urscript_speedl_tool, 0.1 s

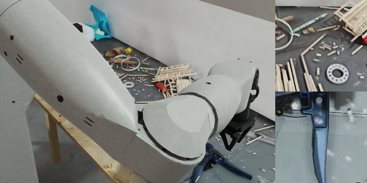R 268 610 780, 2 100 0, 75 -1 67, 45. L -176 540 1242, 77 34 53, 57 -1 -82, 89. Camera 703, 0 49 87, 100 0 0

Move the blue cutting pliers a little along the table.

speedl(in_tool([0.002, -0.004, 0.020, 0.00, 0.00, 0.00]), a=5) # right
rq_move(126) # right
speedl(in_tool([0.000, 0.000, 0.000, 0.00, 0.00, 0.00]), a=5) # left
rq_move(2) # left
